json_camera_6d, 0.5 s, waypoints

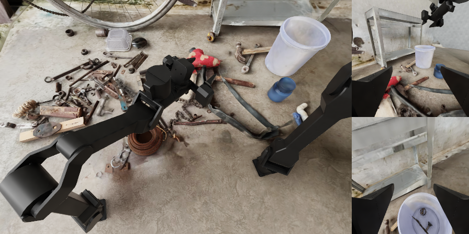R 530 -427 508, 32 -57 76, 87 50 0, 70. L 84 -152 516, 73 -60 32, 68 66 -32, 86. Camera 653, 0 -42 -91
{"right": {"position": [0.530, -0.427, 0.508], "rotation": [0.380, -0.655, -0.653, 0.867, 0.499, 0.004], "gripper": 0.070}, "left": {"position": [0.084, -0.152, 0.516], "rotation": [0.025, -0.454, -0.891, 0.679, 0.662, -0.318], "gripper": 0.086}}

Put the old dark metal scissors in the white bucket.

{"right": {"position": [0.531, -0.426, 0.512], "rotation": [0.383, -0.660, -0.647, 0.866, 0.500, 0.003], "gripper": 0.070}, "left": {"position": [0.084, -0.152, 0.516], "rotation": [0.024, -0.453, -0.891, 0.680, 0.661, -0.318], "gripper": 0.086}}
